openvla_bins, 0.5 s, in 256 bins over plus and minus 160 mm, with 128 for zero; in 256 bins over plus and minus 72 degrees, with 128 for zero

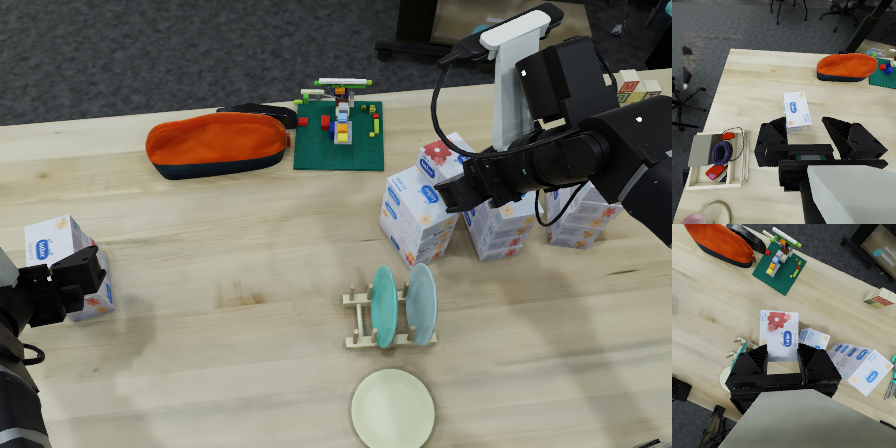R 170 -58 687, -31 5 95, 83 -47 30, 55. L -361 45 644, -18 -36 92, 98 -18 13, 80. Camera 768, 0 -49 -87

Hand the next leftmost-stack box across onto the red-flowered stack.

127 128 128 128 128 128 116 127 128 128 128 127 128 220
